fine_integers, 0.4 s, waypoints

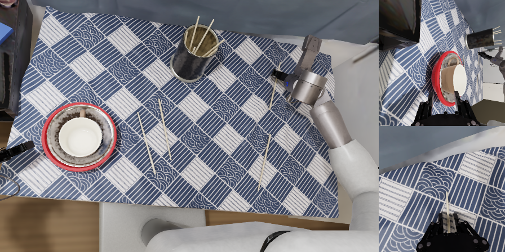R 542 -385 13, 52 -21 -83, -38 -93 0, 20. L 282 388 95, 48 -70 -53, 5 -58 81, 43. Camera 152 181 840, 23 -26 -94, -6 -97 25
54237,-38483,1314,28456,-5576,8806,2019,28183,38832,9475,21519,3349,5187,4295

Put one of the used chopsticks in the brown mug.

54263,-38478,830,28442,-5591,8890,0,28165,38827,9454,21514,3350,5194,4285
